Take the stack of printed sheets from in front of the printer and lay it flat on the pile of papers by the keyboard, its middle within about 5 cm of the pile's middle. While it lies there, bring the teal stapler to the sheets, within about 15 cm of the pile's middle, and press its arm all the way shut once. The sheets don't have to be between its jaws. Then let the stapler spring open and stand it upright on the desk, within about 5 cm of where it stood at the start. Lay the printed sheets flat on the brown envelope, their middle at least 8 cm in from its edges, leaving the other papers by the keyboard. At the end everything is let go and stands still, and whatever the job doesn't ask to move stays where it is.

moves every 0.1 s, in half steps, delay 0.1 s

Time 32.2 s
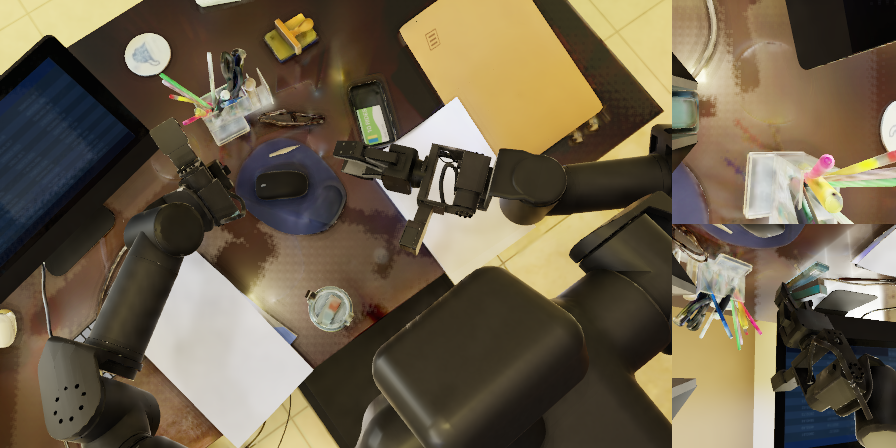C580 R502710314407521531481402509060e636678293 L436749316476589539584499554033e432671217

R547468513500538500493 L497528548502518504490e528508544
R547470510500538500490 L493546532500508500490
R546470509500538500493 L491554519
R542474508497534500490 L489554509
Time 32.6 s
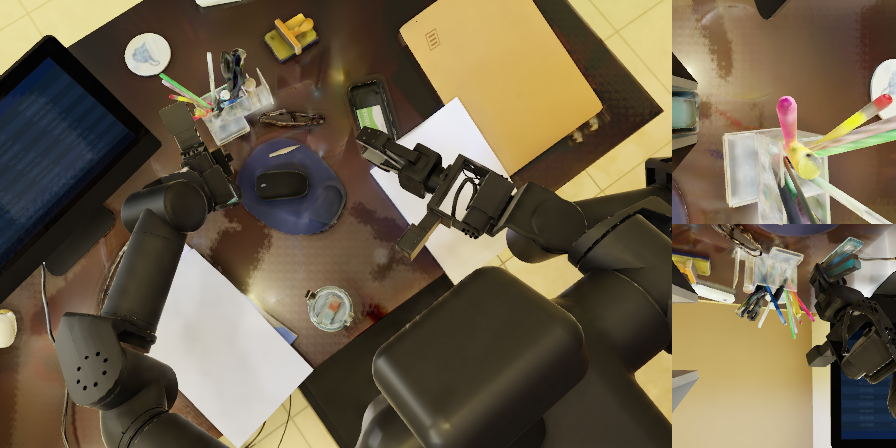C580 R512702318420520556484402511049e638682285 L435755325479588543590500545033e437672226

R534478507497528500493 L495544506
R529482507500524500495 L496532504
R514492502499514501500e491524468 L497518503
R513496501499512501494 L499512501
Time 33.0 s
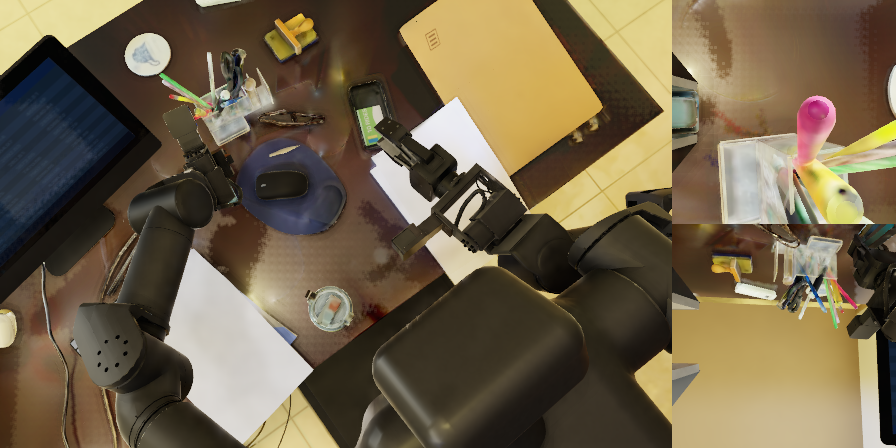C580 R518697320432520571487402515040e636689276 L434763326479588542589500545033e441675229

R516492506500514500494 L499508501
R516496506499512499500 L500508500
R513498504499510499500 L500508500
R511496502500508500500 L501506501
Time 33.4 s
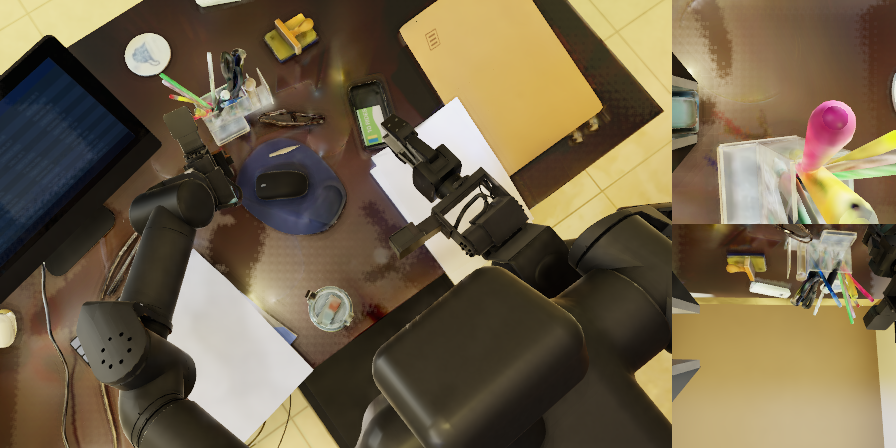C580 R521695321437520575487402515035e634692272 L433765326479588542589500545033e441675230

R511498502500508500500 L501506501
R510498504501508499500 L500506500
R510500504499508499500 L500506500
R507502501499506499500 L500504500
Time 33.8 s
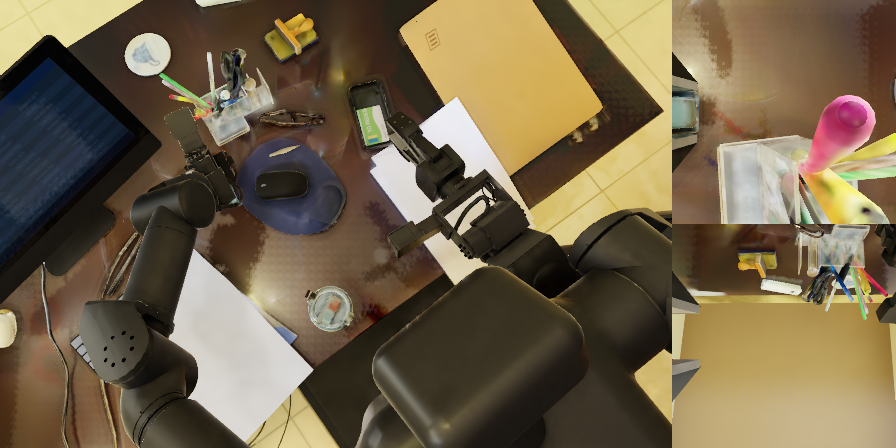C580 R523694321442519579488402515035e633694269 L433765326479588542589500545033e442676230

R504502501 L500504500
R501504501
R501504501
hold
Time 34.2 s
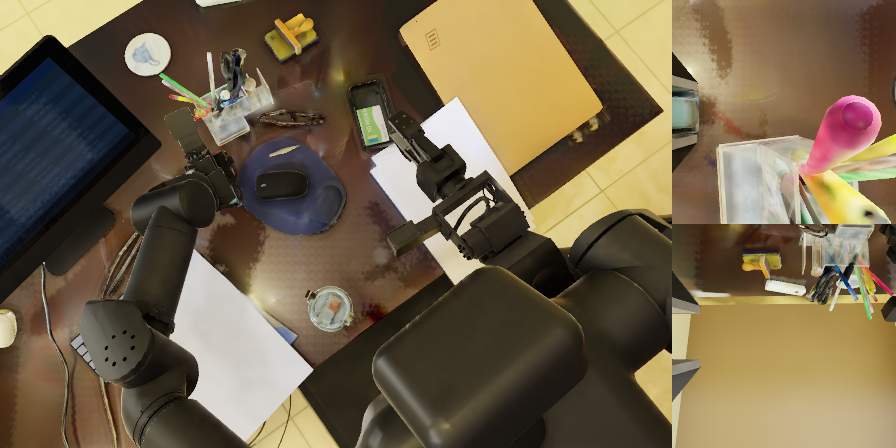C580 R523693321443519580488402515035e632695268 L433766326479588542589500545033e442676230

hold
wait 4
L500500500500500500520
L500500500500500500520
L500500500500500500518
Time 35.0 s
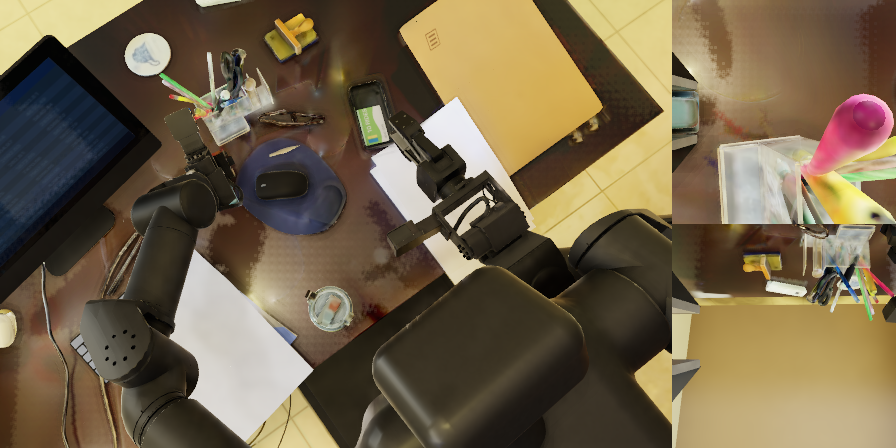C580 R524694321443520580488402516035e632695268 L433766326479588542589500545041e442676230

L500500500500500500505
hold
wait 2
L510458482
L519416464
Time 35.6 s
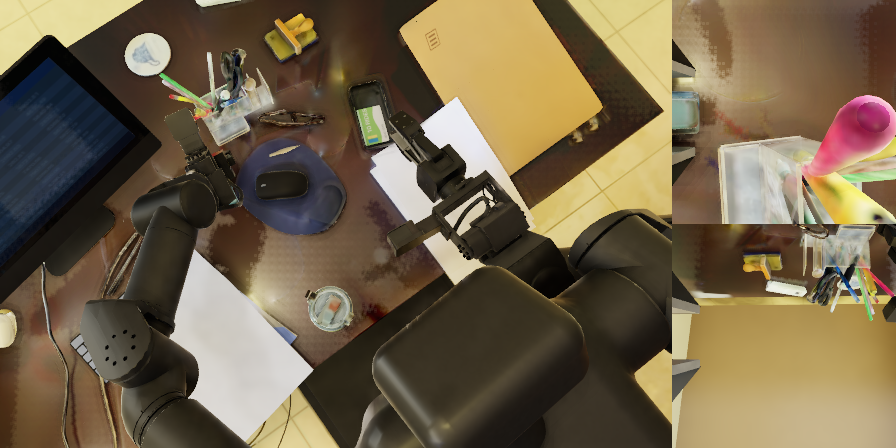C580 R524694321443520580488402516035e632695268 L434765325479588542589500545052e441675228

L520402451504500498500
L524414443507498495500
L522446436511494491500
L520470435515492489500e478518405
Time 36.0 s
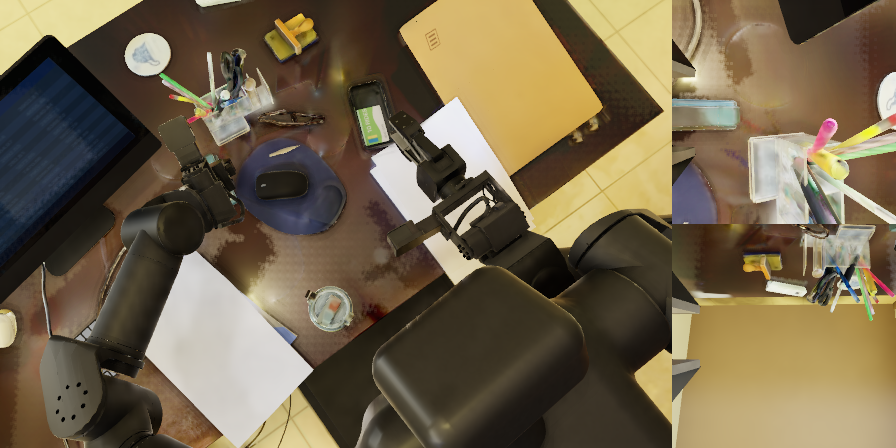C580 R524694321443520580488402516035e632695268 L438748315480587544588497547052e431672214

L519488428512490489500e487522403
L520490429513488488500
L517490430513490488500
L516492428513490488500
